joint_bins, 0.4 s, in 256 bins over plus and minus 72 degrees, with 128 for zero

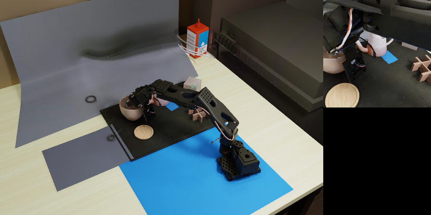R joints -40 51 -48 43 91, 284 246 60, 53 44 -73, 63 -78 -1, 9. Camera -517 393 758, 71 -23 -66, -31 -95 0

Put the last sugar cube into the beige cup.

128 129 127 129 128 54
